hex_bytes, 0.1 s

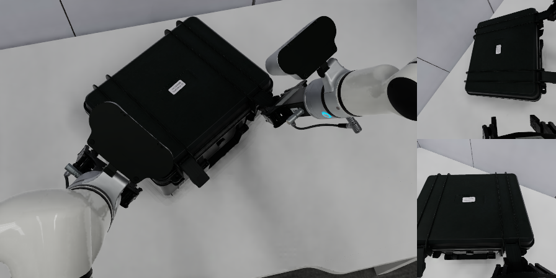R 108 680 370, -36 85 38, 71 -1 70, 22. L -138 619 232, -7 84 54, 76 40 -52, 60. Camera 824, 0 91 41, 100 0 0

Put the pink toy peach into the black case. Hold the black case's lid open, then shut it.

7F87FB80F8058167F4D18800800800800800800000
